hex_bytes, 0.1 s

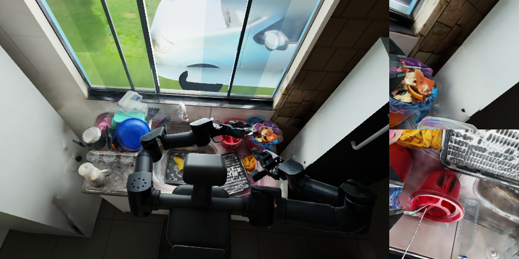R 354 1072 517, -36 56 75, -39 -82 42, 29. L 311 976 614, 90 35 25, -5 67 -74, 17. Camera 1385, 1 85 53, 100 -1 0

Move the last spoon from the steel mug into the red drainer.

800800800800800800B7F79884F8207F27EF7F0FFF
